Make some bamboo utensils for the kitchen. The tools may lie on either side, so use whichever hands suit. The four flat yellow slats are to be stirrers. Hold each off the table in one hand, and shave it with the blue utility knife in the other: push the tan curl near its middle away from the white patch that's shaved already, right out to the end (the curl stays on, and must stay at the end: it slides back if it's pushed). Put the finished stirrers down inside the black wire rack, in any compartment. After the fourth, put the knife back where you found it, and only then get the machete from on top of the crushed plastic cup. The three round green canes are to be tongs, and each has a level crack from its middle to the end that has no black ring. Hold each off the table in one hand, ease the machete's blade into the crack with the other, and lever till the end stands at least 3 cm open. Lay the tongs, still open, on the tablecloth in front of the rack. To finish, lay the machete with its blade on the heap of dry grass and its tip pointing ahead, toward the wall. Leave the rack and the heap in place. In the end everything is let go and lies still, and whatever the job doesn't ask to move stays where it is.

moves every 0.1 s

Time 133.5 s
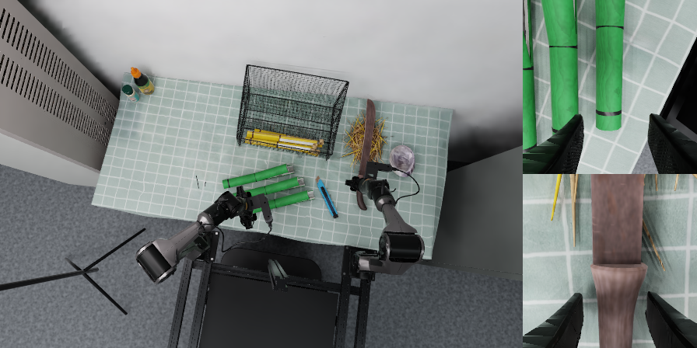C579 R593822304507597522598497482048 L488803277526597502526495404047

R499503495 L501493503
R500503494 L501493503
R500503494 L501493503
R500503495 L501494502
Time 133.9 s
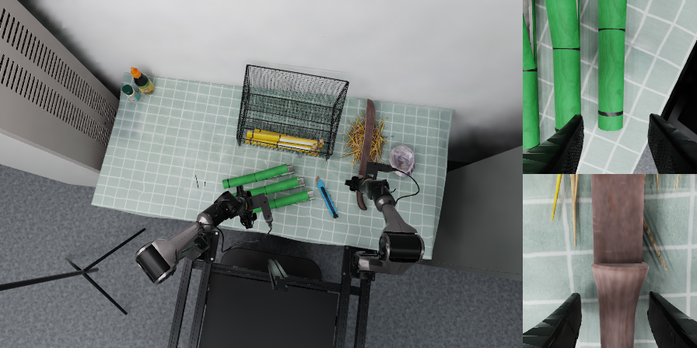C579 R592822304506597522598498481049 L488802278527596503526496404047

R500495496 L500497501
R500487497500500499500
R500473498502500499500
R500461502505500499500
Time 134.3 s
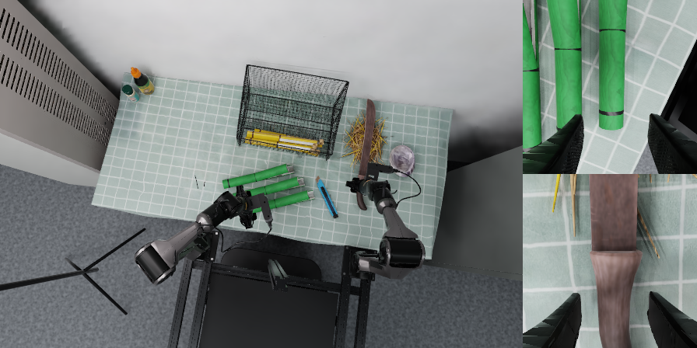C579 R593818302507597521598497481049 L488801278526596503526496404047

R500463503505499499500
R500466503505499499500
R499470502504499499500
R499472502503499499500
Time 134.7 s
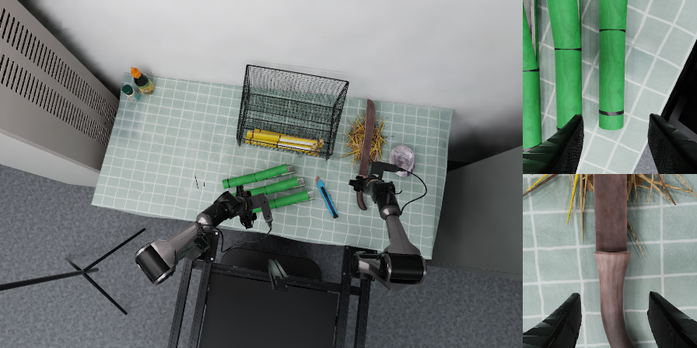C579 R593808303508596526598497480049 L488801278527596503526496404047

R499476503
R499480503502499500500
R499484502
R499486502503499500500
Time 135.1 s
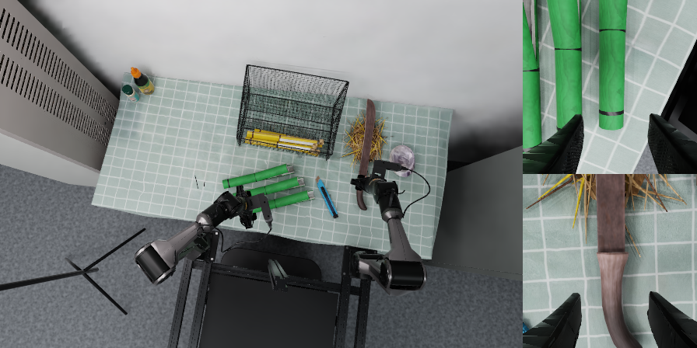C579 R593803303508596527598498480049 L488801278527596503526496404047

R499487503
R499486503
R499486503
R500486503502499499500
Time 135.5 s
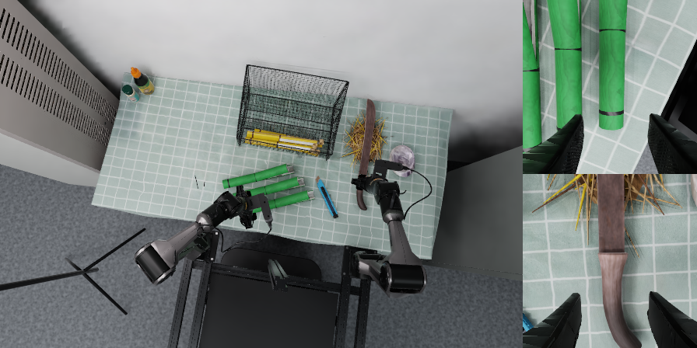C579 R593800303508596528598498480049 L488801278527596503526496404047

R499490503
R499492502
R499494502
R500495503
